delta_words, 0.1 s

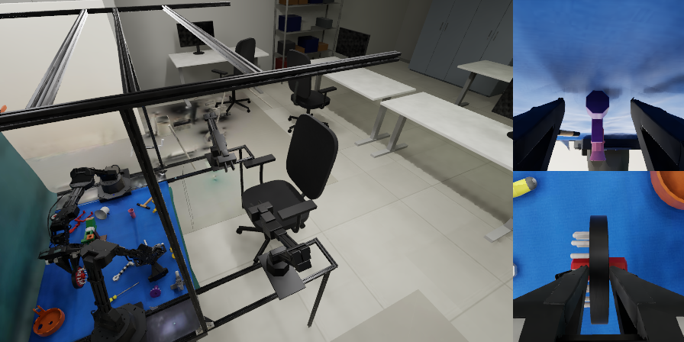R -797 1027 573, 16 87 -48, -95 -1 -32, 14. L -559 1165 747, -41 71 58, -82 0 -58, 45. Camera 1182, 0 63 77, 100 0 0

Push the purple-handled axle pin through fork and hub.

R right 0 tipaway 0 close 14 L right 0 close 4
